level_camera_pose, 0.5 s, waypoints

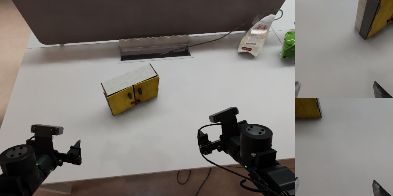R 208 578 226, -26 62 74, 95 0 33, 87. L -261 575 183, 11 61 79, 99 0 -14, 87. Camera 748, 0 86 51, 100 0 0
R552644307474562574595500533087 L435644296511561579599500486087

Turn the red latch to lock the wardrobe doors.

R552644307474561575595500533088 L435644296512561578599500485087
